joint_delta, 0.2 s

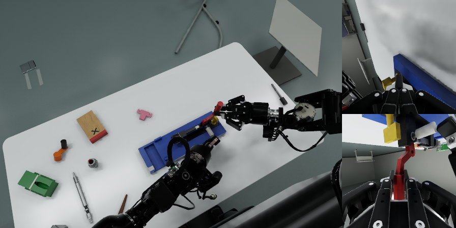R joints 51 -49 -13 92 74 34 -4, 389 -149 131, 62 73 -29, -75 66 8, 19. L joints -42 7 -12 -85 -125 -7 -20, 325 -102 60, 37 -74 -56, -1 60 -80, 0. Camera 136 167 847, 40 -20 -89, -45 -89 0

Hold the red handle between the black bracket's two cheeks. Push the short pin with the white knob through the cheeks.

R500500500500500500500481 L495497496510496508505500
